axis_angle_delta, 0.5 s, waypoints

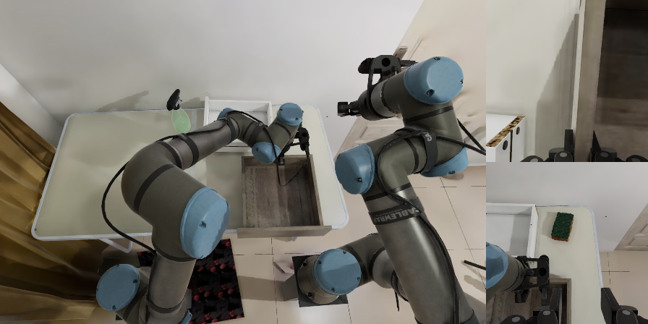R 373 -358 440, 51 1 -86, -2 -100 -3, 39. L 448 -202 70, 5 1 -100, -100 -3 -5, 14. Camera -84 -40 1028, 48 -2 -88, -6 -100 -1

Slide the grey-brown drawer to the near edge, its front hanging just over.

right position: 0.0 0.0 0.0; rotation: -0.09 -0.96 0.27 0.2; gripper: 3.9
left position: 0.2 -2.0 0.0; rotation: -0.73 -0.42 -0.54 0.7; gripper: 0.0
